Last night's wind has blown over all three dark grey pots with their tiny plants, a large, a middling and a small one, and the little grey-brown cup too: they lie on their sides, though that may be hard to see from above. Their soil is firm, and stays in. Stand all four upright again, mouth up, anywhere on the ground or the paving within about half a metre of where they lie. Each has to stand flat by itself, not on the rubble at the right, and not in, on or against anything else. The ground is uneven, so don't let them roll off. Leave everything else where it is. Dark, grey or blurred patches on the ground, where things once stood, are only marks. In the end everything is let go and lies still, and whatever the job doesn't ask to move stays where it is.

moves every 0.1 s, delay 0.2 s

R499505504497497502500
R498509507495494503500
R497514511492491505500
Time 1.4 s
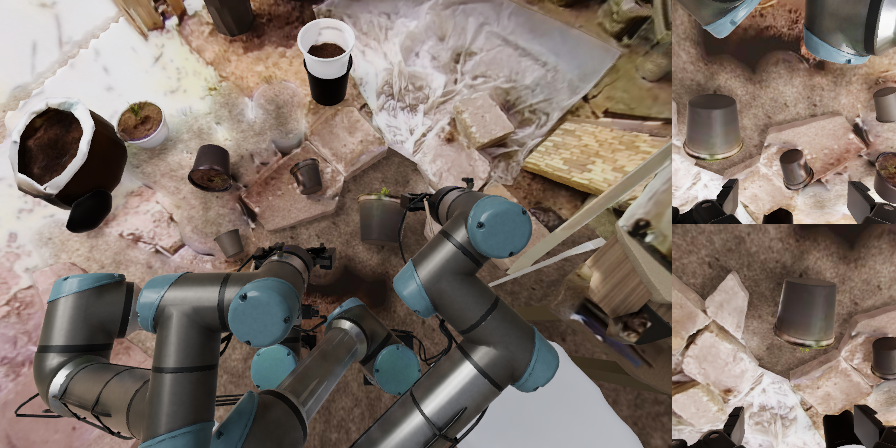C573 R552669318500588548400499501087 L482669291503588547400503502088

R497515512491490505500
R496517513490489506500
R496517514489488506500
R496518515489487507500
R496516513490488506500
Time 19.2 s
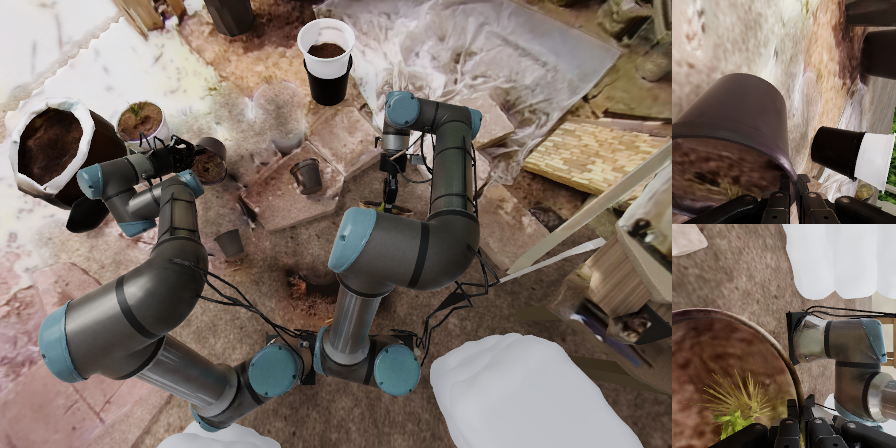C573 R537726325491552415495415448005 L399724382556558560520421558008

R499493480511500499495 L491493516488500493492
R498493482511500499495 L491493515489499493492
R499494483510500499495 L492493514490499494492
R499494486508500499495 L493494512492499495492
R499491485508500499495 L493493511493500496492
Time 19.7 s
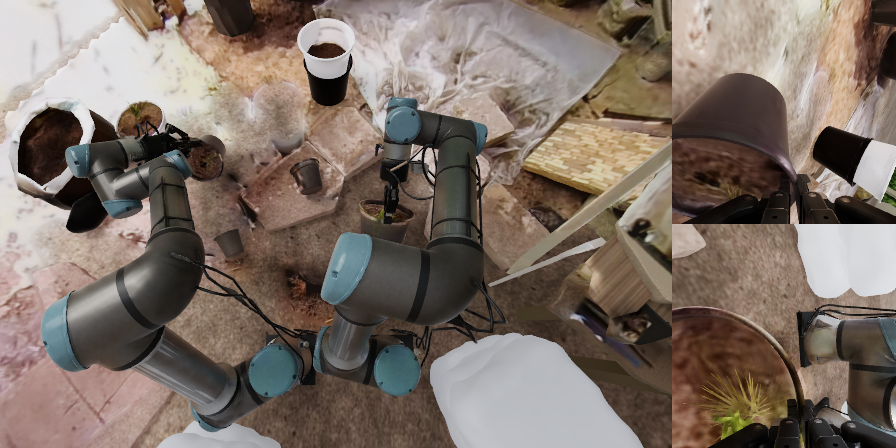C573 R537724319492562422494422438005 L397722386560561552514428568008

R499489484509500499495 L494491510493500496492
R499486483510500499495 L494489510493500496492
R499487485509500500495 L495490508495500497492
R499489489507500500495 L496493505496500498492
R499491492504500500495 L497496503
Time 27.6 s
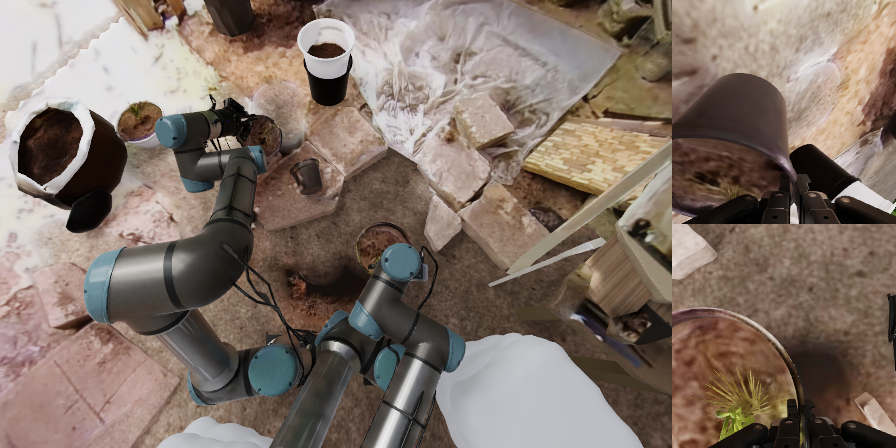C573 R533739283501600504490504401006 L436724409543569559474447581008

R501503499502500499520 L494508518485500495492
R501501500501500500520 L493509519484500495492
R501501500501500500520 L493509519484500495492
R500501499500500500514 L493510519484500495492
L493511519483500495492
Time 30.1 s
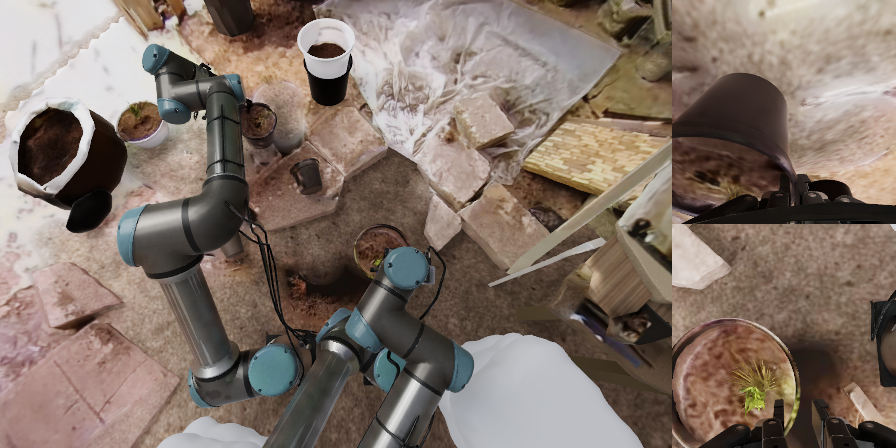C573 R533722281502600508491508401026 L431733427556581517470501595008

R501489501500500500540 L498510505492500498492
R501493501500500500537 L499509504494500498492
R501496501501500500523 L499508503495500499492
R500498501501500500521 L500506501497500500492
R500499501500500500514 L500506500
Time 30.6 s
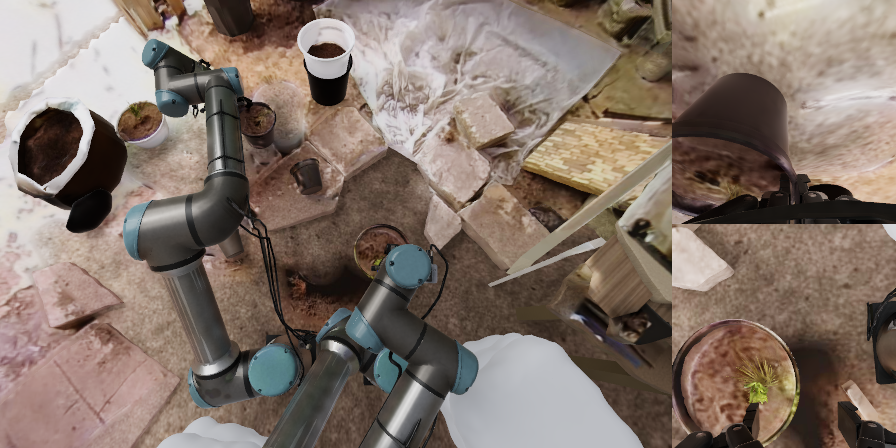C573 R533718281502600508491508401070 L430735429557581512470507595008

L500505499499500500518
L500505499499500500518
L500505499499500500518
L500505499499500500518
L500503499499500500509
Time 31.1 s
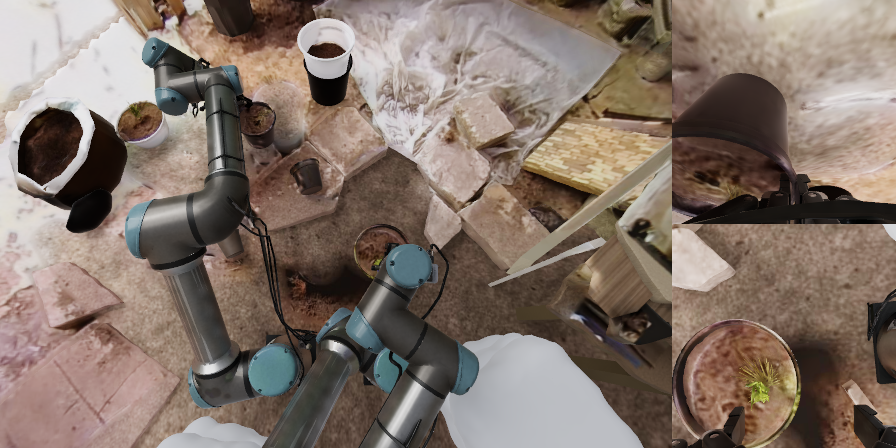C573 R533718282501600508491508401087 L430735429558581511470509595013

L500502499
hold
hold
hold
hold
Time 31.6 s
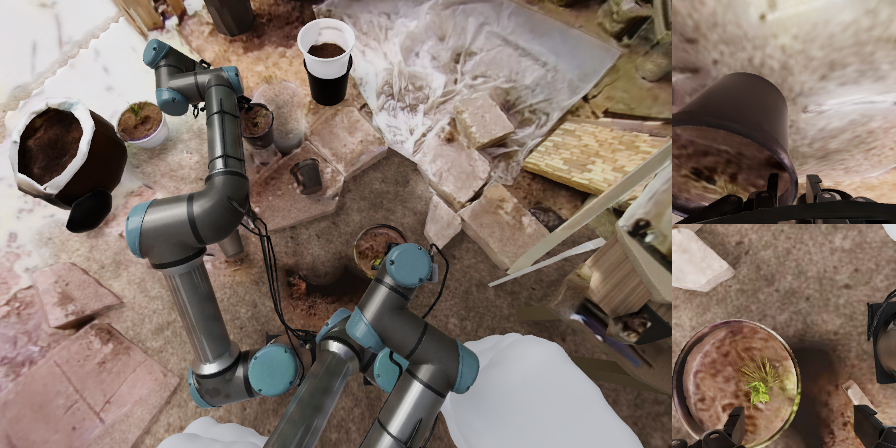C573 R533718282502600508491508401087 L430736429558581510470510595026

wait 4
L500494501
L500488502
L500482502
L500481502
L501479501
L502478499
L503477498499499501500
L503475497
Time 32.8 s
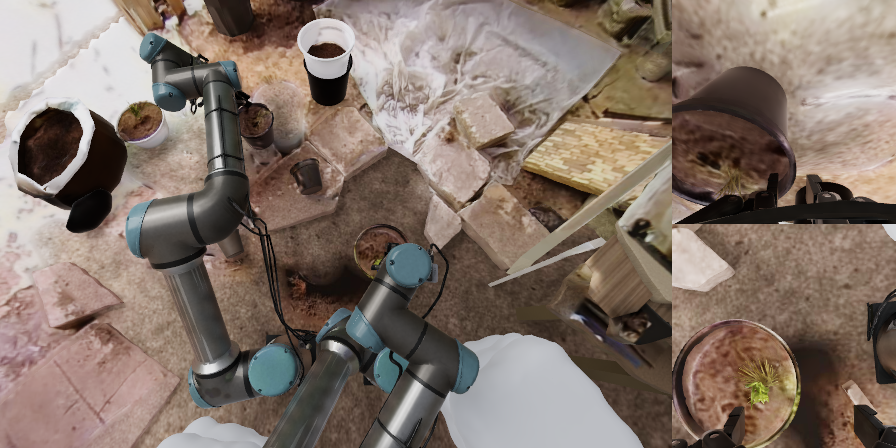C573 R533718282502600508491508401087 L430732430558581510470510595026

L503473497
L503477497
L505479495497496502500
L506480493495493504500
L508480490493490506500
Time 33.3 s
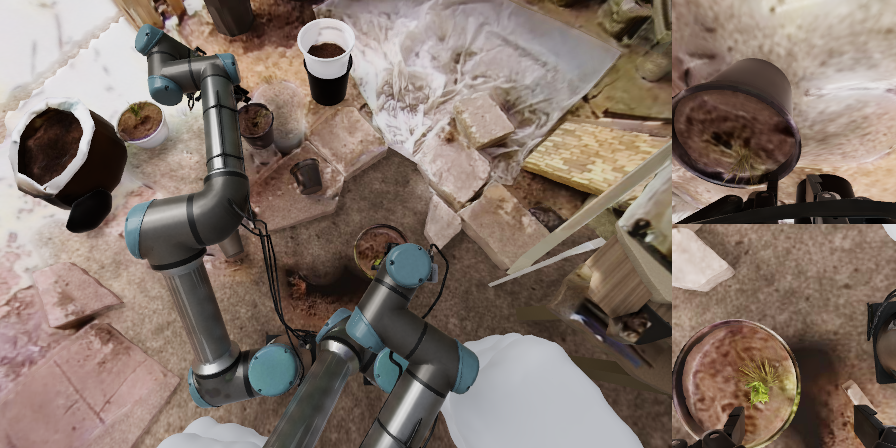C573 R533718282502600508491508401087 L430725429557582510469510594026

L508483490493490506500
L509484488491489507500
L510485487491488508500
L511485485489486509500
L509488487491488508500
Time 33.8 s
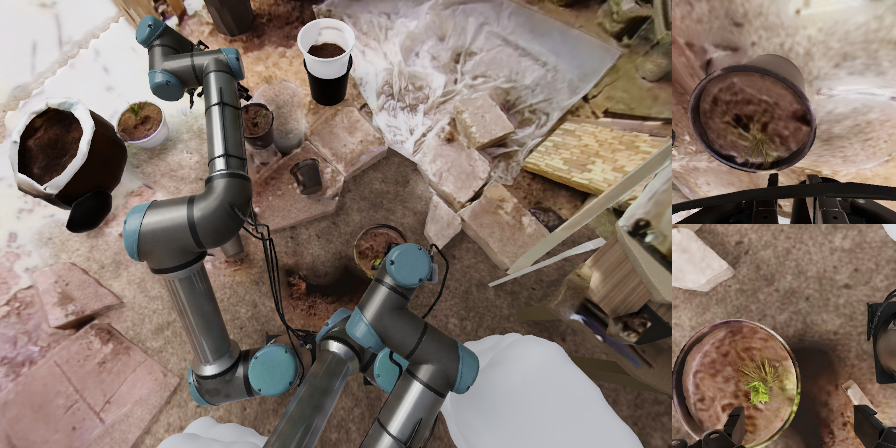C573 R533718282502600508491508401087 L432720426551585509459515590026

L510489486491487508500
L511490485490487509500
L512491484489486509500
L513492483488485510500
L514492482487484510500
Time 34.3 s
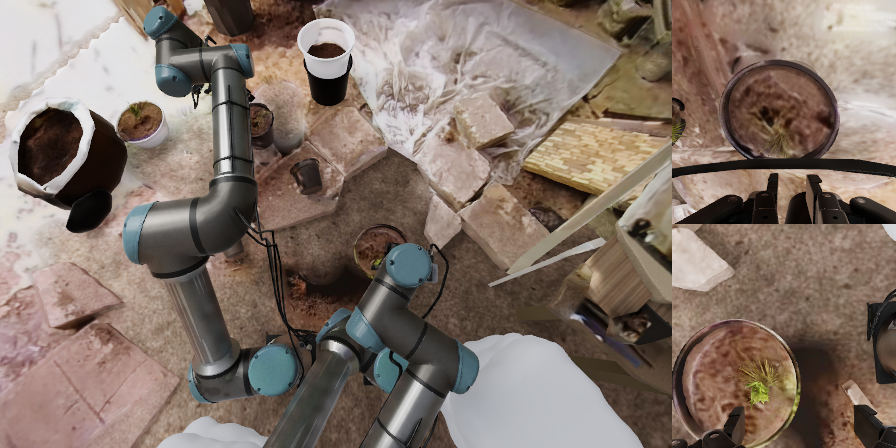C573 R533718282502600508491508401087 L435717422543590506446519582026

L513493482488484510500
L513494481488483511500
L514495481487483511500
L512496483489485510500
L513497482488484510500
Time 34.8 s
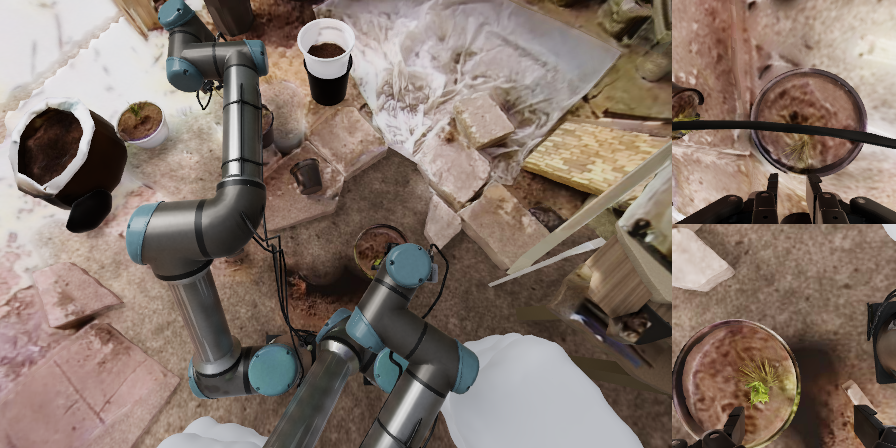C573 R533718282502600508491508401087 L439715417532595501432523569026

L513498482487484510500
L512498483489485509500
L512499483488484510500
L513498482488484511500
L512498484489485510500
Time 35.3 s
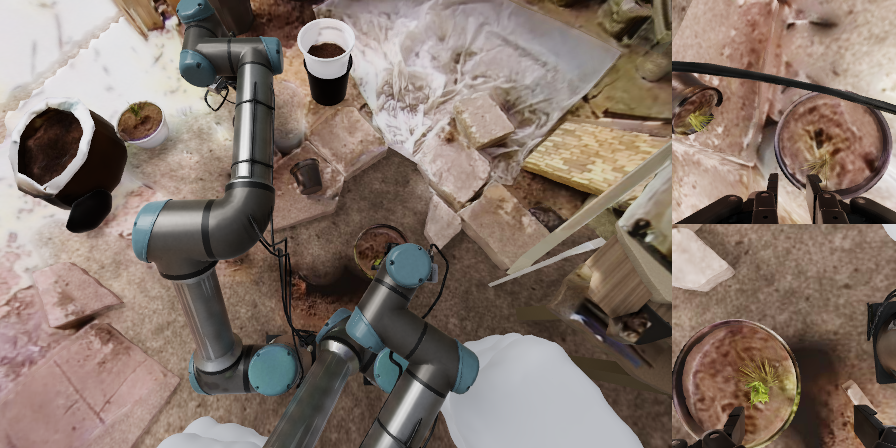C573 R533718282502600508491508401087 L443715412522597493419523554026

L512499483488484510500
L513500482487483511500
L511501484488485510500
L512504483487484510500
L513505483487484511500
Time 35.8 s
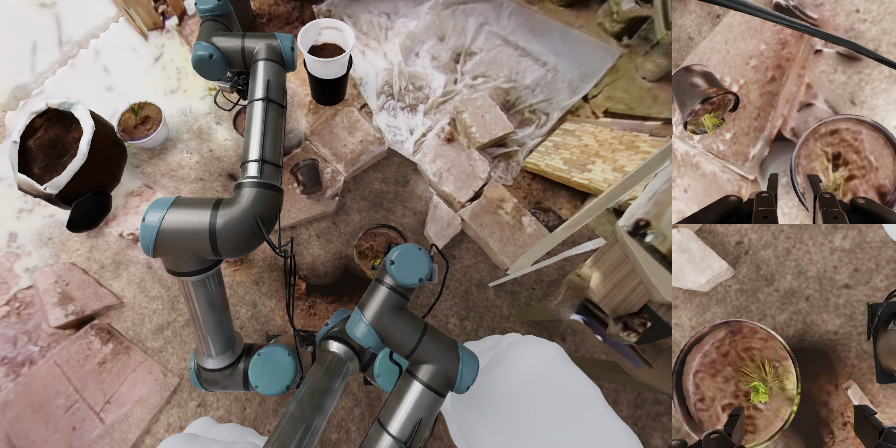C573 R533718282502600508491508401087 L446715407514598484409519537026

L512505484488485510500
L512506484488484510500
L512506483487484510500
L511506485489485509500
L512507484488485510500
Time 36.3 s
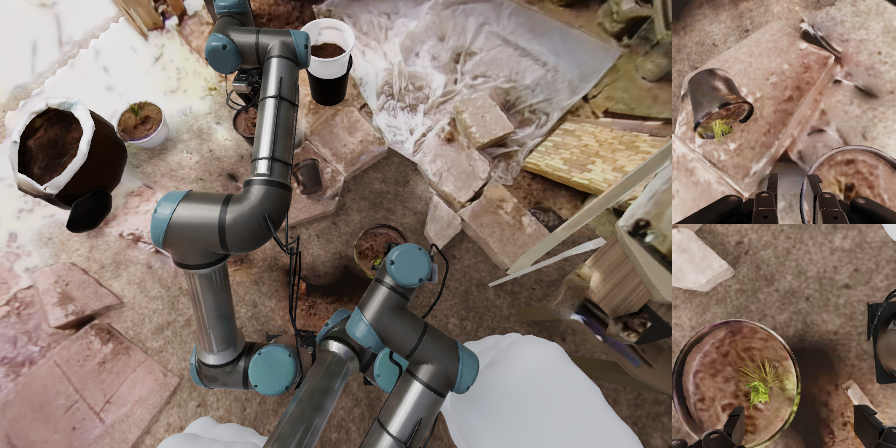C573 R533718282502600508491508401087 L450716402507596473403512519026

L512508483487484510500
L511509484488485510500
L512510484487484510500
L512511484487484511500
L511511485488485510500
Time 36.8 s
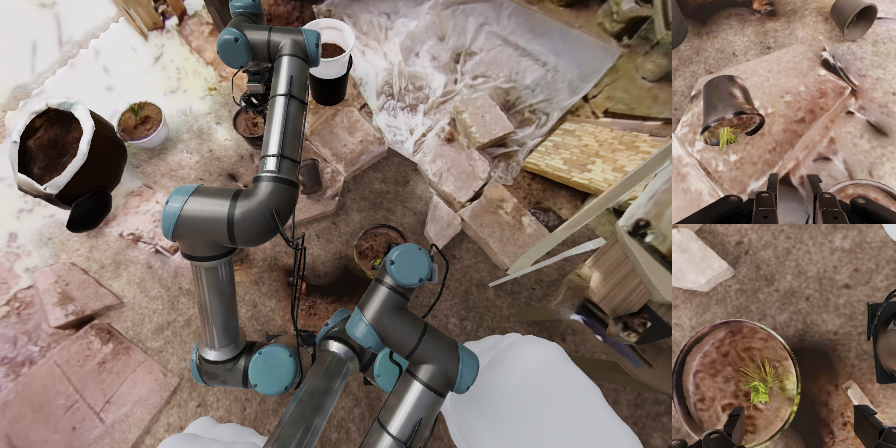C573 R533718282502600508491508401087 L453718397503592462400504502026

L511512485488485510500
L510513485488485510500
L510514485488485510500
L508512488491488508500
L507512490491489507500
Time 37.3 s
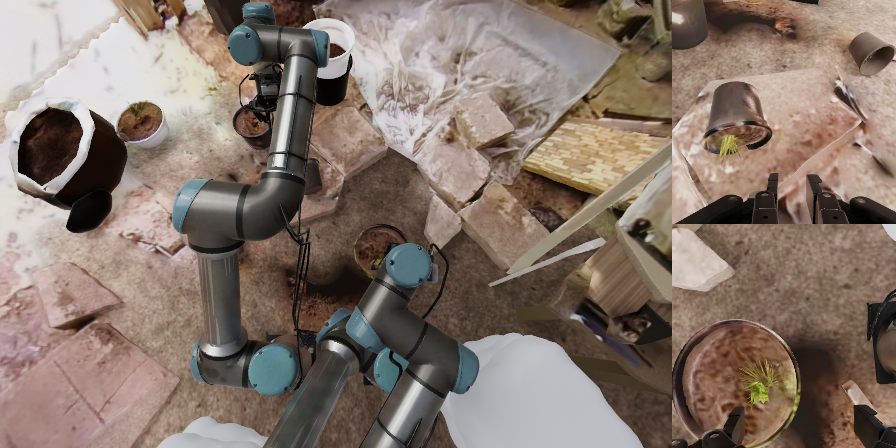C573 R533718282502600508491508401087 L456722393500587451401492486026

L507512491492490506500
L506512492492490506500
L506512492493490506500
L505511493493491506500
L504509494495493504500
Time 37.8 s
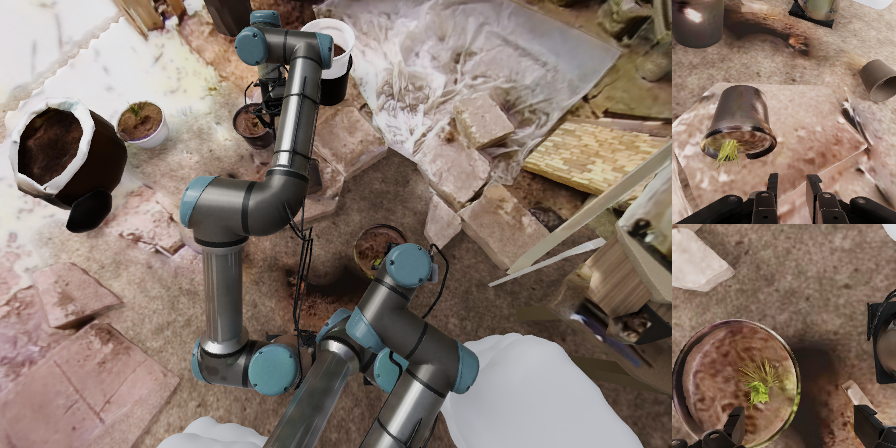C573 R533718282502600508491508401087 L458725390500582443405483475026

L503508495495494504500
L503508496496495503500
L503508497496496503500
L503509497496496503500
L502508497497496503500
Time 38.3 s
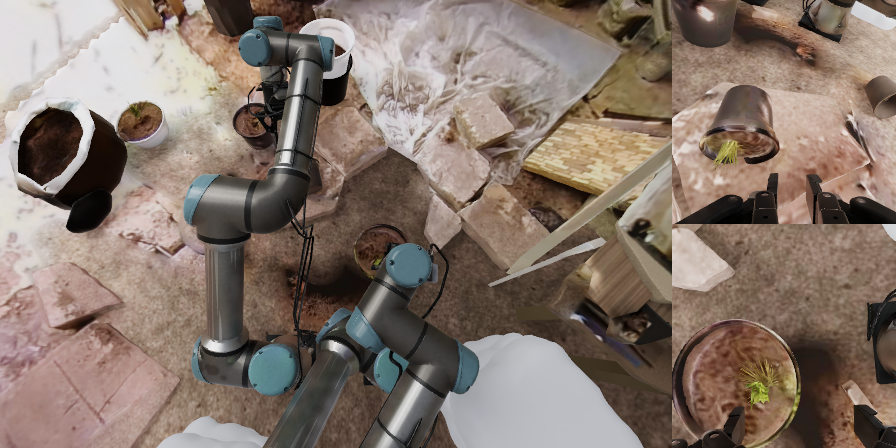C573 R533718282502600508491508401087 L459728388500579438408477469026

L502508497497496502500
L502507497497496502500
L502507498497497502500
L501506498497497502500
L501505498498497502500
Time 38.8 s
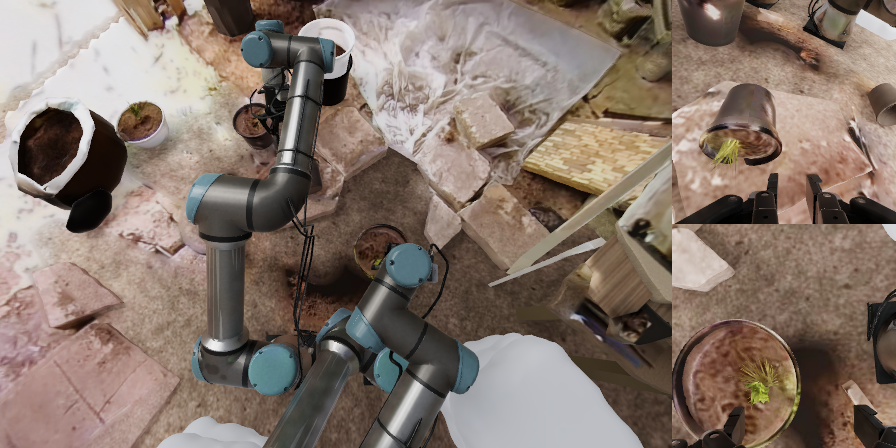C573 R533718282502600508491508401087 L460730387501577436410473467026

L501505498498498501500
L501505498498498501500
L500504498
L500504499
L500504499
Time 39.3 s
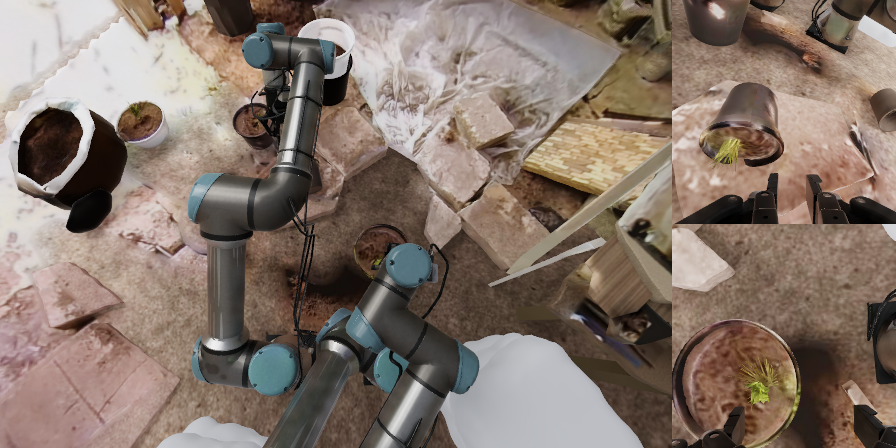C573 R533718282502600508491508401087 L460732387501575434411471465026

L500504499
L500504499
L500505499
L500504499
L500503499
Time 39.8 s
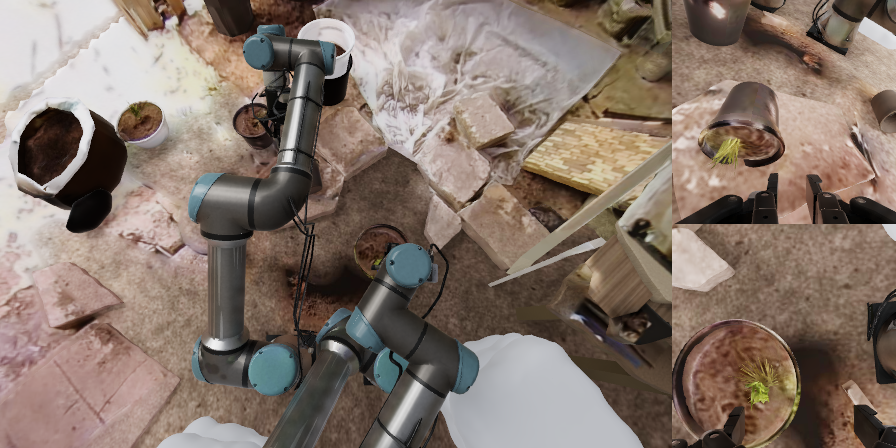C573 R533718282502600508491508401087 L460733386501575433411470465026

L500503499
hold
hold
hold
hold
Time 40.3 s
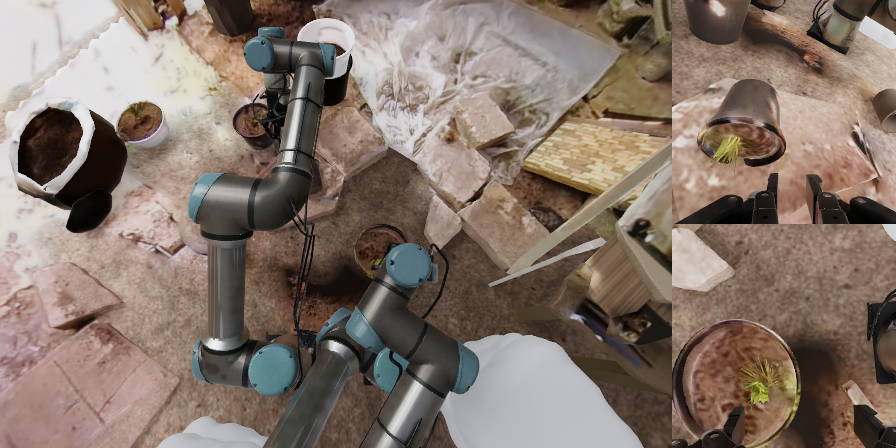C573 R533718282502600508491508401087 L460734386501574433411470465026

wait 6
L501504497500499501500
L501509493
L502514490
L503517487
L504519486500499500500
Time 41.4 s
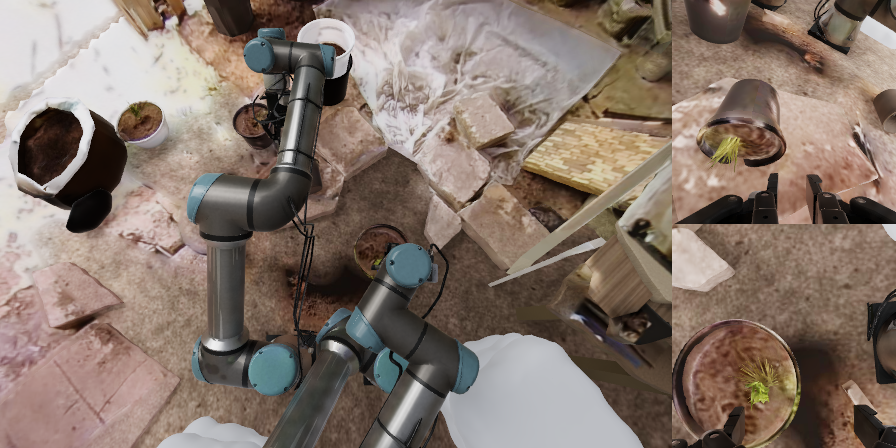C573 R533718282502600508491508401087 L460735385502575434412470464026

L505519485
L504520485
L504517487
L505516485500499500500
L506514484
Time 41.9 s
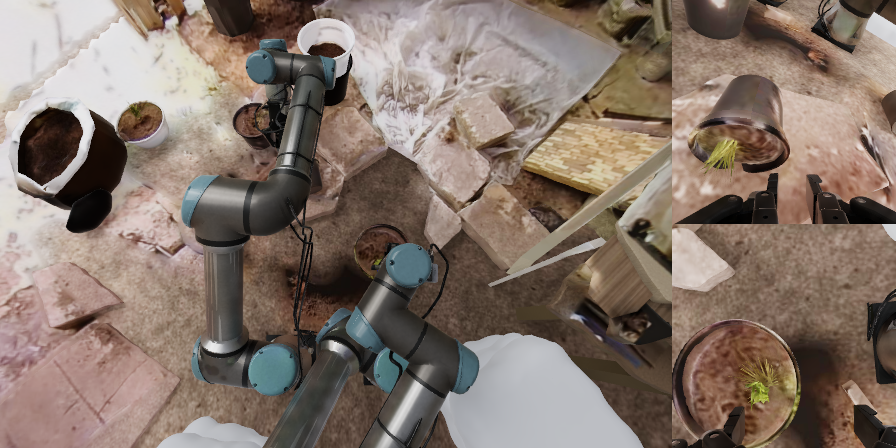C573 R533718282502600508491508401087 L461740381502575434412470463026

L507514482
L506510485500499500500
L506508486
L506505486
L505503488
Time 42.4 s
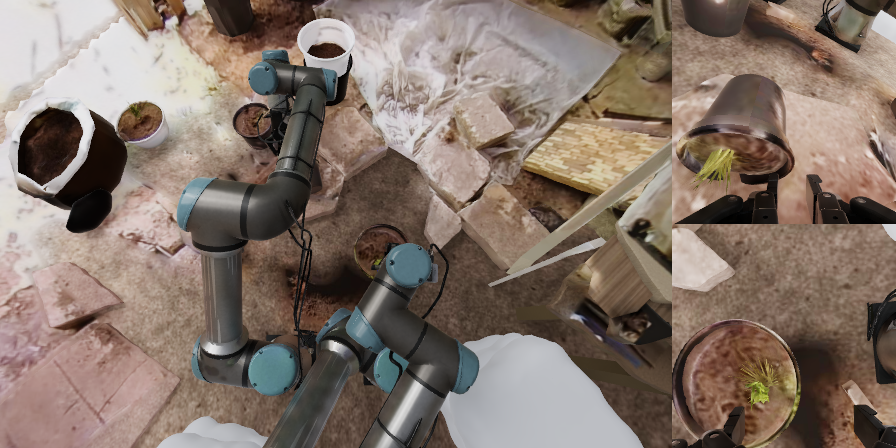C573 R533718282502600508491508401087 L462744377503575434413470462026

L505502489
L504502491
L504502492
L503501495
L503501496
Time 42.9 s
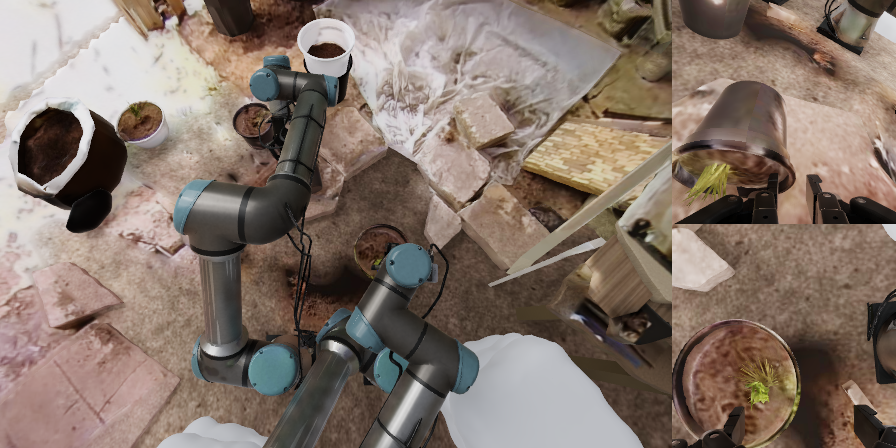C573 R533718282502600508491508401087 L463745373503575434413470462026

L502500498500500500474
L502500499500500500474
L501500499500500500474
hold
L501500500500500500488
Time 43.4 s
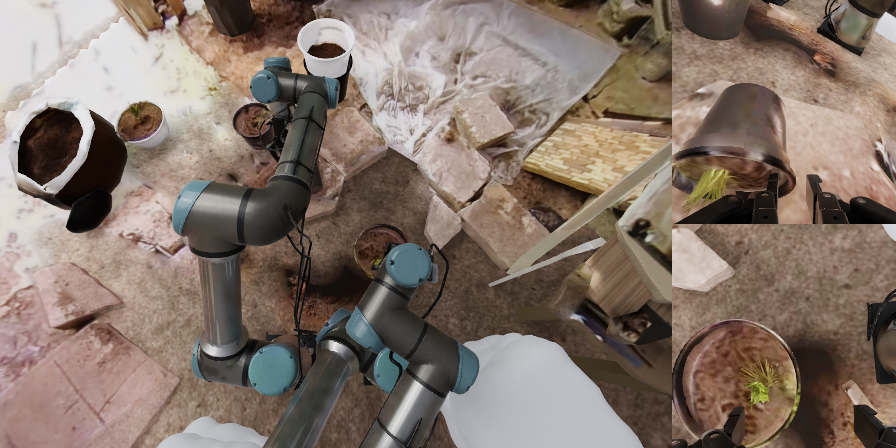C573 R533718282502600508491508401087 L464745372503575434413470462019

L501500500500500500494
L501500500500500500493
L500500500500500500493
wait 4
L500497500503500501494
L499493501505500502493
L499488501513500505493
L500484502519500507494
L500480502524500509494
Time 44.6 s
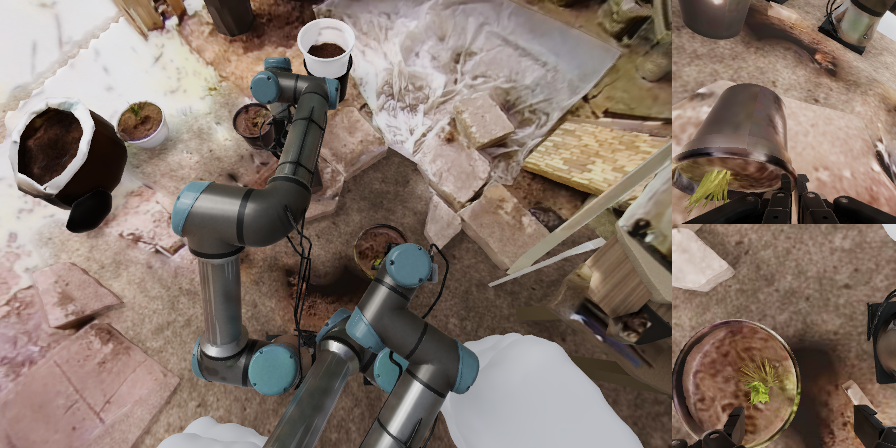C573 R533718282502600508491508401087 L464745372503576435413470461007

L500478502527500510494
L500481502523500508493
L500481502524500508493
L499481502526500509494
L499481502527500509493
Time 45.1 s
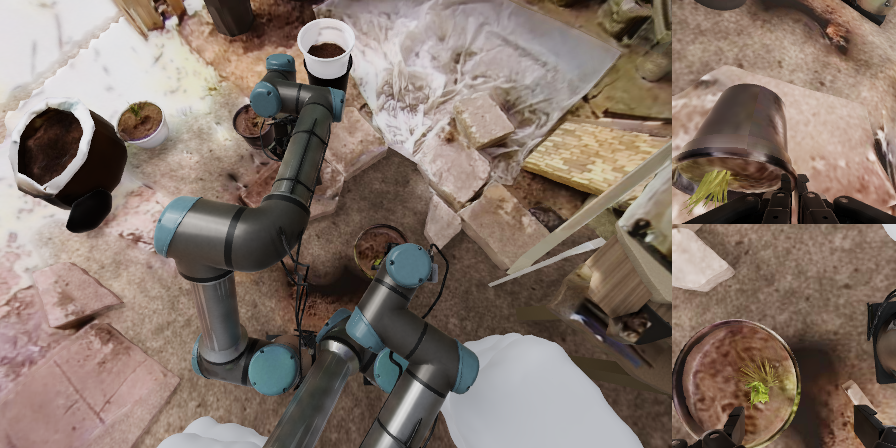C573 R533718282502600508491508401087 L464739372496589454415472455007

L499481502528500510494
L500485502523500508493
L500488502518500506494
L500492501512500504494
L500496501507500502494
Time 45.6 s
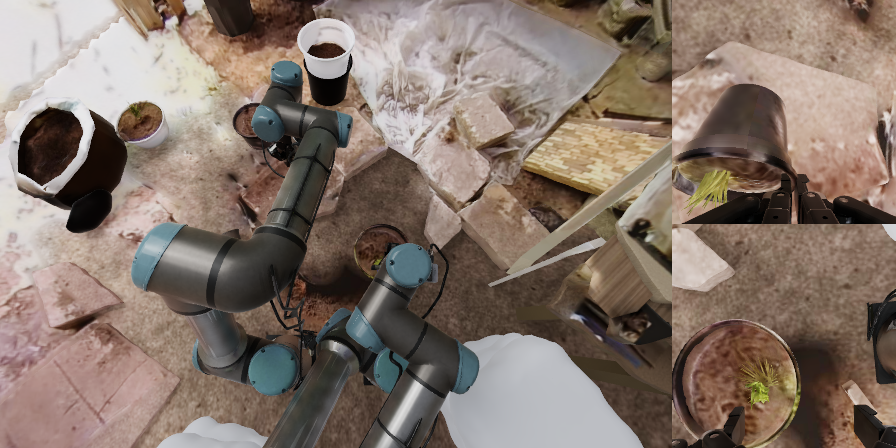C573 R533718282502600508491508401087 L464734373487597479417478448007

L500498501504500501493
hold
hold
hold
hold
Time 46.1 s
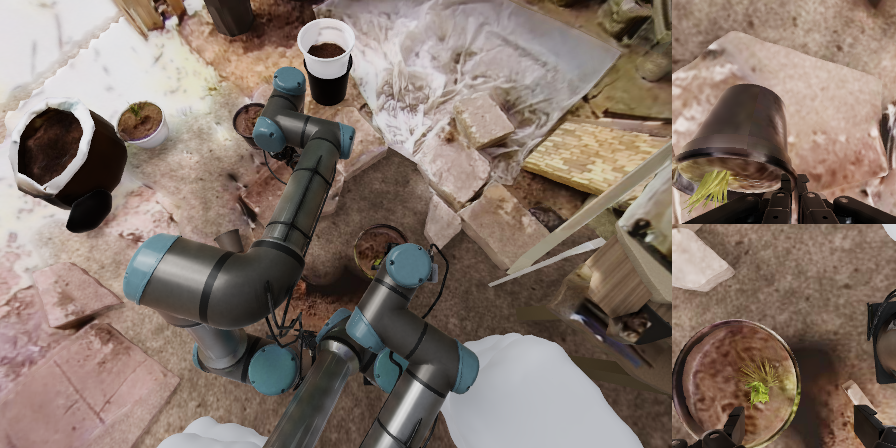C573 R533718282502600508491508401087 L464733373485598487418480446007

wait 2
L496498496503504500493
L491497493507507500493
L487495490511511499493
L488496491510510499493
L486495490511511499493
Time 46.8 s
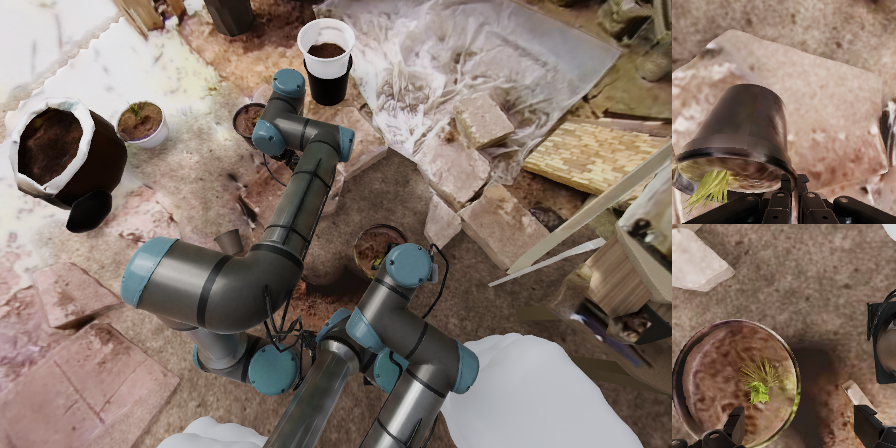C573 R533718282502600508491508401087 L463732373485598490417482448007

L485495490512512499493
L482494488514513499493
L485495490512511499493
L484496490512511499493
L484497489513512499494
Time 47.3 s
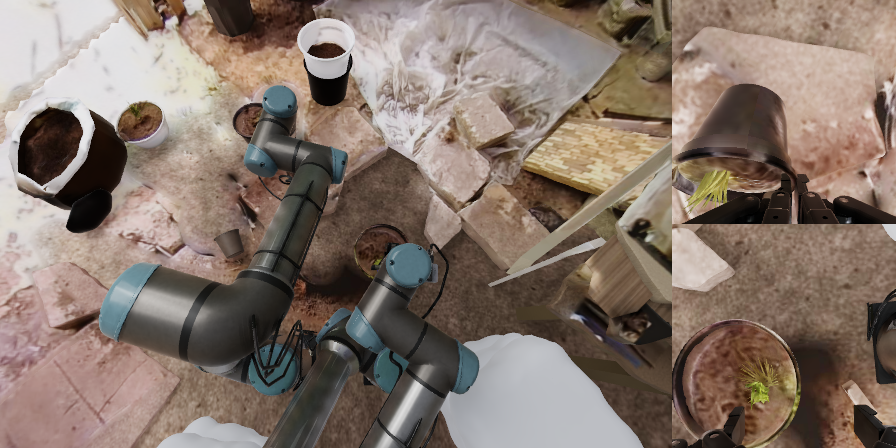C573 R533718282502600508491508401087 L459731370486599504411489457007

L482498488514513499494
L481499487515514499494
L480499486516515499494
L480500486517515499494
L480500486517516499494
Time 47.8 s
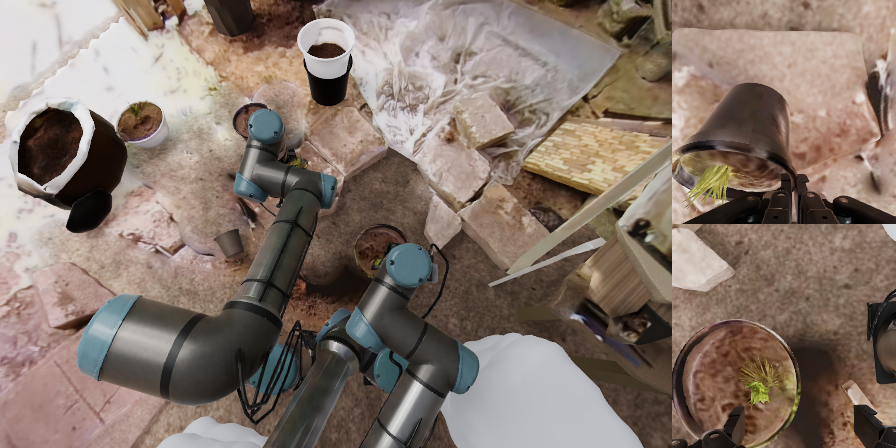C573 R533718282502600508491508401087 L454730367489597519406496468006

L480500486517516499494
L480500486517516499494
L480500485517515499494
L480501485517515499494
L480501485517515499494
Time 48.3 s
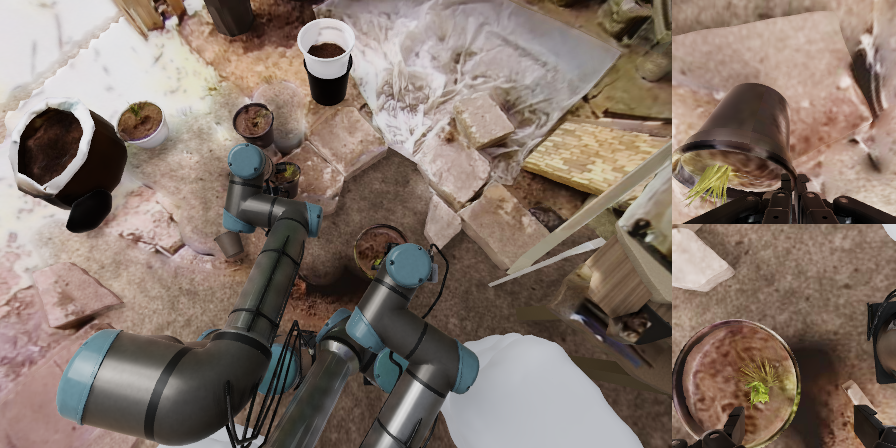C573 R533718282502600508491508401087 L448730363495593538401501483006

L480503485516515500494
L481504486516515500494
L481504486516515500494
L485504488513512499494
L485505489515514499494
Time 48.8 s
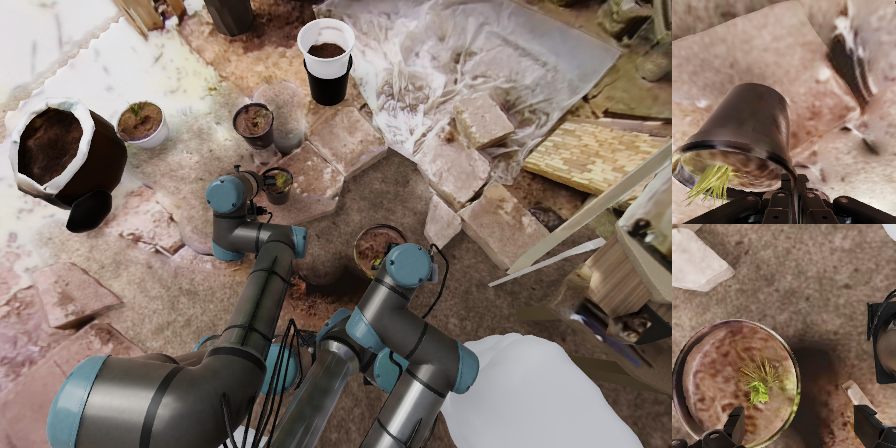C573 R533718282502600508491508401087 L443730358503585553400504499006

L486507489518517499494
L488509491517516499494
L491510493516515499494
L494511495511510500494
L496511497507506500494
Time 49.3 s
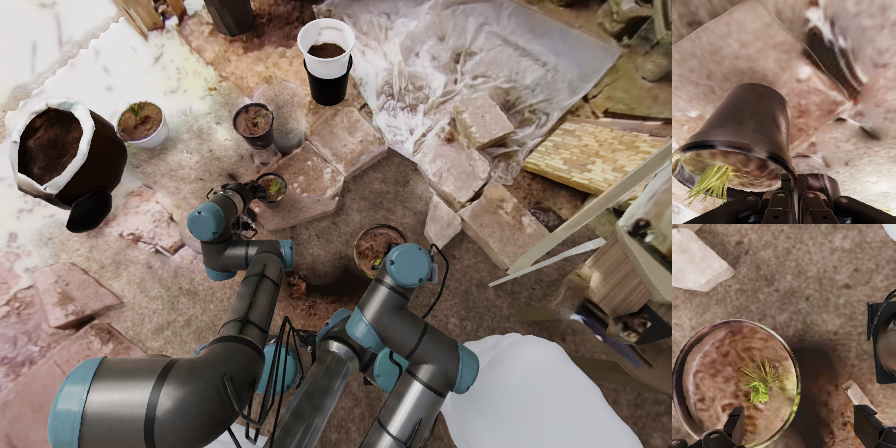C573 R533718282502600508491508401087 L438732355514575565401504516006

L498509498504503500494
L499507499
L499505499
L499503499
L499502499500500500520
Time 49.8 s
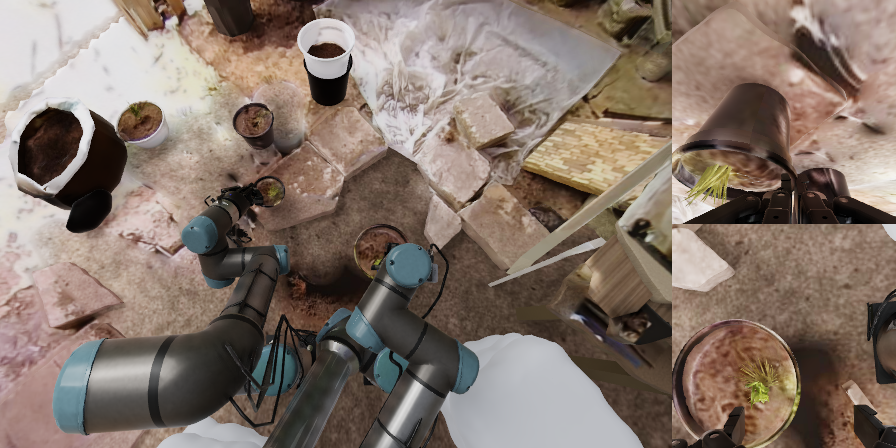C573 R533718282502600508491508401087 L437735354518569570403503523006

L499502500500500500520
L499502500499500500520
L499502500499500500520
L500501500499500500509
hold
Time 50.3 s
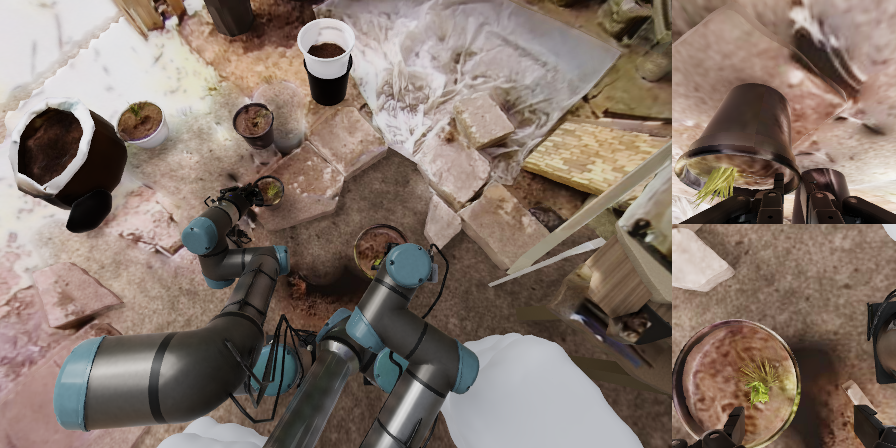C573 R533718282502600508491508401087 L437735354519569570403503523022

hold
hold
hold
hold
hold
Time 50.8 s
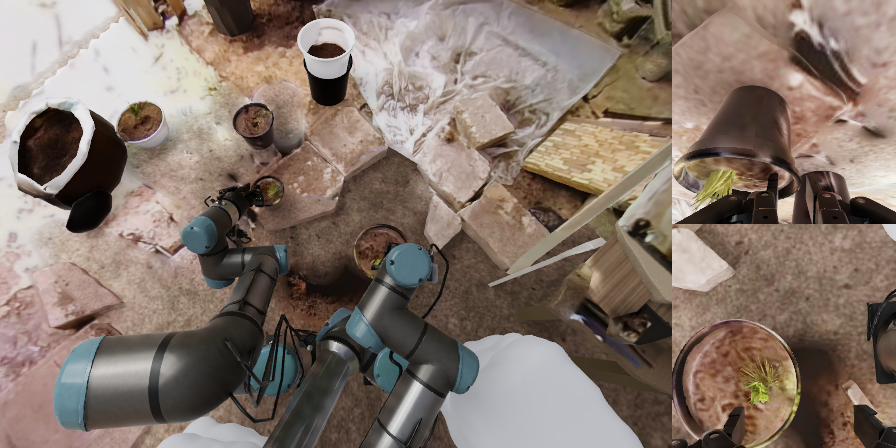C573 R533718282502600508491508401087 L437736354519570569403503523026

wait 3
L499494500
L499488500
L498483500
L498481499
L497479499499501500500
L497478498498501499500
L496477498497501499500
